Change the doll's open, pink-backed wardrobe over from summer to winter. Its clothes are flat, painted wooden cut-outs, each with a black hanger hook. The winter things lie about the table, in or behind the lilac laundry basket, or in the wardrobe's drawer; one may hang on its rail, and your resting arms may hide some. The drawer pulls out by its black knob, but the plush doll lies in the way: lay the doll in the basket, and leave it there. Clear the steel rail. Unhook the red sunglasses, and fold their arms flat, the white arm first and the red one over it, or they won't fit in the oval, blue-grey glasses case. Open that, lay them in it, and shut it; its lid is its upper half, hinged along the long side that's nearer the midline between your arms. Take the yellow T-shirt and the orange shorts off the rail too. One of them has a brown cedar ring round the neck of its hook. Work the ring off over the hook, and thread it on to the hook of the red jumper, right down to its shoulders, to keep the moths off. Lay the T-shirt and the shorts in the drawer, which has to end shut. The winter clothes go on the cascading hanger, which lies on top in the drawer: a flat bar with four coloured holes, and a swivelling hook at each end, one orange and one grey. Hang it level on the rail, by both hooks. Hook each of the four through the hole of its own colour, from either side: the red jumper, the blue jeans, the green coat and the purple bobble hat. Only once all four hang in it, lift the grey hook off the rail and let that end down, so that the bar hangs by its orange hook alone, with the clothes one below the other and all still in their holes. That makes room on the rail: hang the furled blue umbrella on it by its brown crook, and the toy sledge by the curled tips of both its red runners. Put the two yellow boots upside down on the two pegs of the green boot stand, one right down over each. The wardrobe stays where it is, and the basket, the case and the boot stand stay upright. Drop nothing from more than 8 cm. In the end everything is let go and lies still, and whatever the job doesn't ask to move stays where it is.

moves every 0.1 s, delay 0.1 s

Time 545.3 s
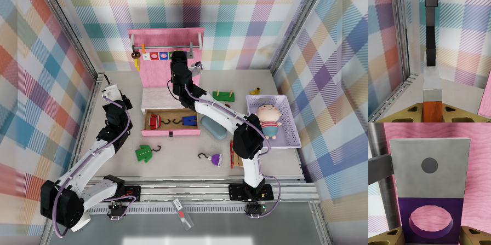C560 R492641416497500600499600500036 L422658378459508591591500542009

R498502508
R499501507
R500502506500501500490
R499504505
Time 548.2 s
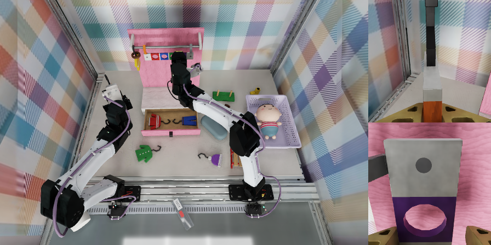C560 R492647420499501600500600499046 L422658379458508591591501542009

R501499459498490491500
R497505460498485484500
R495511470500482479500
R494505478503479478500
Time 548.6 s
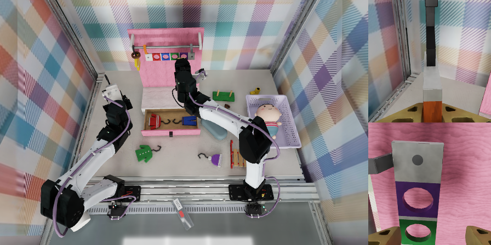C560 R495650410493505600509600496046 L422658379458508591591501542009

R494494482507478480500
R497487483509478480500
R499484484510478481520
R498485484510477480520
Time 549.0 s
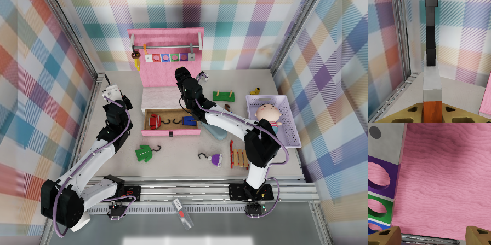C560 R495658407476510597531595498050 L422658379458508591591501542009

R497487483510477480511
R496490482510476479500
R496492481510476479500
R496493481510476479500
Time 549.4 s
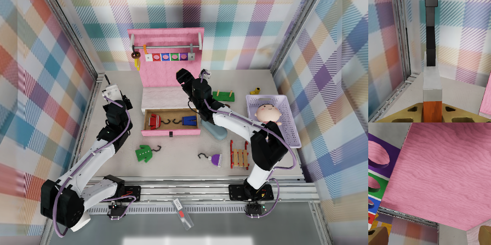C560 R496660404459513590550586511065 L422658379458508591591501542009

R497496480509476479500
R497500480508476478500
R498504479507476477500
R498507478507476476500
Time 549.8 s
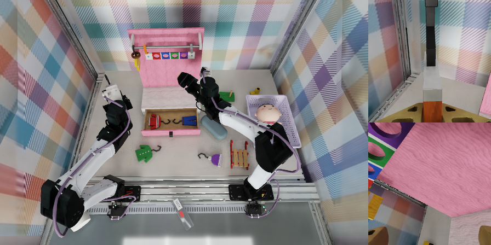C560 R497662403447516583560576524065 L422658379458508591591501542009

R498509477506476476500
R499510477506476476500
R499511477506476476500
R500509477507476477500
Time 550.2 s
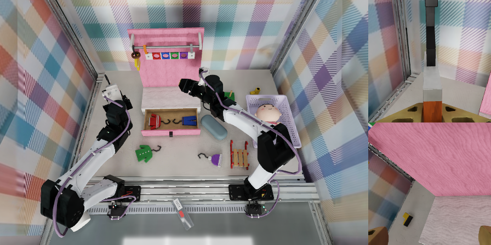C560 R498669400436528572571558540065 L422658379458508591591501542009

R500507478507476478500
R500505479508476479500
R500504481508476479500
R500505483508476479500
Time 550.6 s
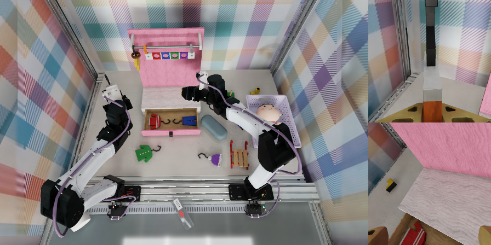C560 R500676396431541560573541555065 L422658379458508591591501542009

R500511484507476479500
R501519484506476478500
R501527484504476478500
R502529484503476478500
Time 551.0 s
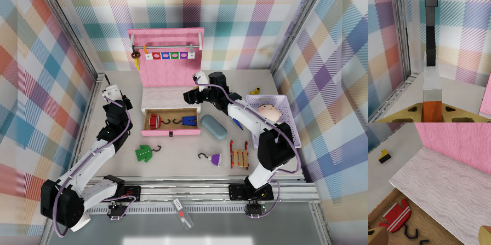C560 R501681394431552550567522570065 L422658379458508591591501542009

R503527484504476478500
R503524484504476478500
R504524484504476479500
R505525484504477479500
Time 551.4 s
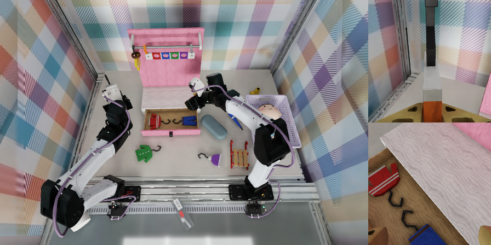C560 R503690391434563541558507581065 L422658379458508591591501542009

R506526484503477478500
R507527485503478478500
R507526486503478477500
R507527485503478477500
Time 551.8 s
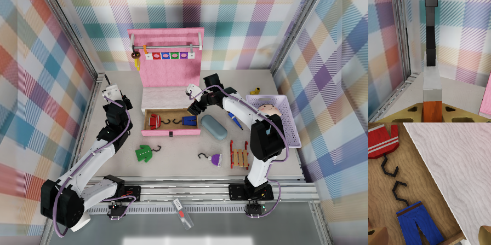C560 R505700389442576531539492592065 L422658379458508591591501542009

R507528485503478477500
R505529484502479477500
R502520485501483483500
R498517487499487487500
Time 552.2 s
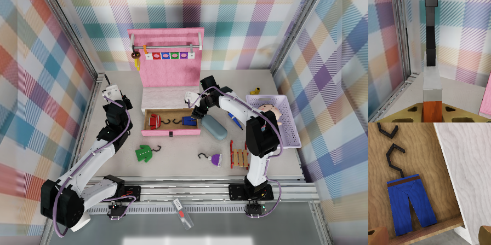C560 R508709387454585525521482596065 L422658379458508591591501542009

R496514490497490491500
R493514491496492493500
R493513490495493494500
R493511489495494495500
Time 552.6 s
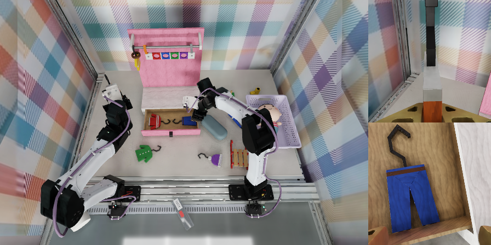C560 R508714387459588523514482597065 L422658379458508591591501542009

R493507490495494496500
R493506491495494496500
R494507490495495496500
R494508489495495496500
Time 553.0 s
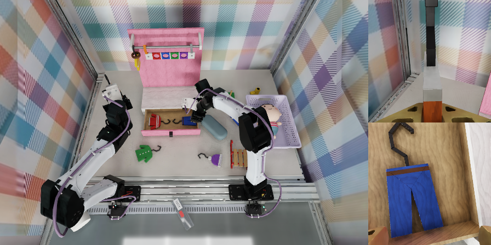C560 R507717388460589521512482598065 L422658379458508591591501542009

R495505488495495497500
R495503489496495498500
R495500489496496498500
R495499489496496498500
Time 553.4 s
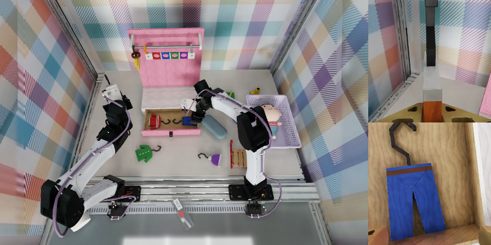C560 R507719387461590520511483598065 L422658379458508591591501542009

R496499490496496498500
R496499490496496498500
R496499489496496498500
R496499489496497498500
R496500489496497498500
R496500489496497498500
R496499489496497498500
R495499489496497498500
R495500489496496498500
R495499489496496499500
R496499489495497499500
R496499489496497499500
R496499489495497499500
R496499489496497499500
R496499489496497499500
R496499489495497499500
R496500489495497499500
R496499489496497499500
R495499489496497499500
R496499489495497499500
R496499489495497499500
R496499489496497499500
R496499489496497499500
R496499489495497499500
R496499489495497499500
R496499489496497499500
R496499489496497499500
R496500489495497499500
R496499489495497499500
R495499489496497499500
R496499489495497499500
R496499489495497499500
R496499489496497499500
R495499489496497499500
R496499489495497499500
R496500489495497499500
R496499489495497499500
R496499489495497499500
R496499489496497499500
R496499489496497499500
R496499489495497499500
R496499489495497499500
R496499489495497499500
R495499489496497499500
R496499489495497499500
R496500489496497499500
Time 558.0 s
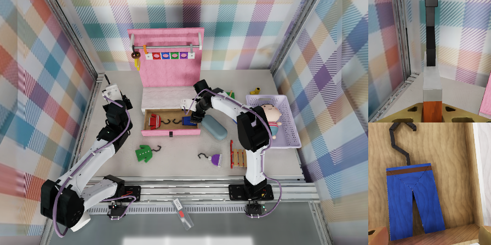C560 R506718387461590520510483598065 L422658379458508591591501542009

R496500490496497499500
R496500490496497499500
R496500490496497499500
R496500490496497499500
R496500491496497499500
R496500491496497499500
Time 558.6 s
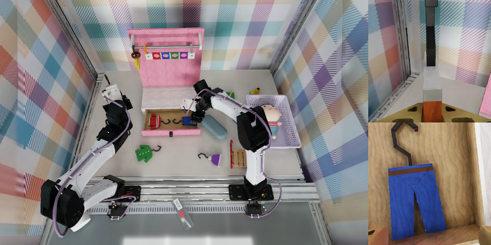C560 R506718387462590519510484598065 L422658379458508591591501542009

R497500492497497499500
R498501492497498499500
R498501493497498500500
R498500493497498500500
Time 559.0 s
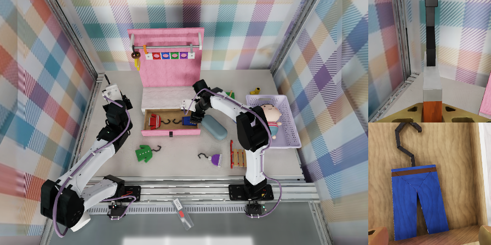C560 R506718386462591518509484598065 L422658379458508591591501542009

R498500493497498500500
R498500493497498500500
R498500494498498500500
R498500494498498500500
R498500494
R498500495
R498500495
R498500495
R498500495
R498500495
R498500495
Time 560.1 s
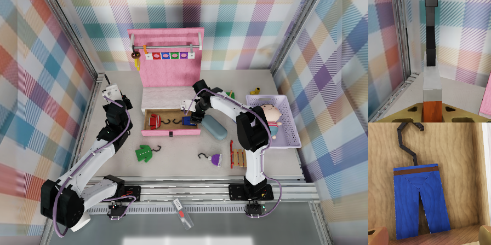C560 R506719386463591517508485599065 L422658379458508591591501542009

R498499496
R498499498
R499499499
hold
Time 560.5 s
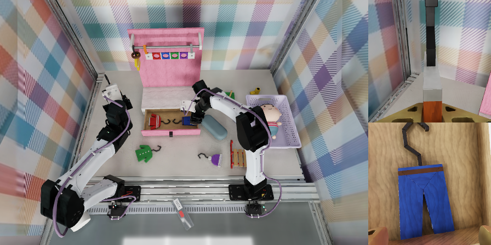C560 R506719385463591516507486599065 L422658379458508591591501542009

R494510499498499499500
R491519500496498498500
R490525500496498498500
R492523499496498498500
R494517500497499498500
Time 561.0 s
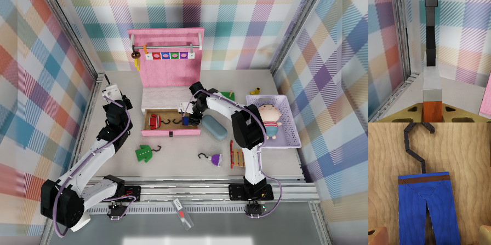C560 R503726384465593511505490599065 L422658379458508591591501542009

R496507502
R496506502
R497506502500500500500
R496509502499500500500
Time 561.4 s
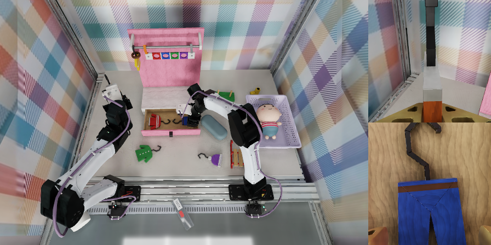C560 R502728385465593510504491600065 L422658379458508591591501542009

R496510501499499499500
R496510502
R496508502499499499500
R497506502
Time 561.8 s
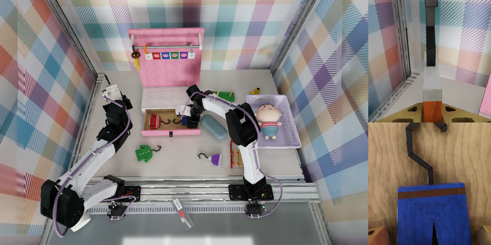C560 R501731384466594508503493600065 L422658379458508591591501542009

R498504502
R499502501
R499501502
R499501502
R499502502
R499502502
R499501502
R499501502
R499501502
R499501502
R499501502
R500501502
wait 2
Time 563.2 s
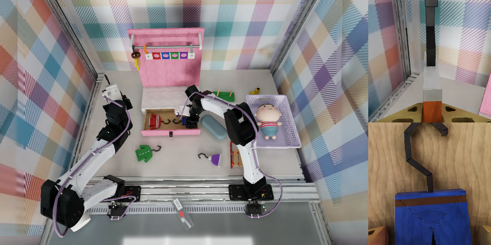C560 R500732385466594507502493600065 L422658379458508591591501542009

hold
R501503501
R501505501499501500500
R501505501
R500503501
R501503501500501500460
R501503501500501500460
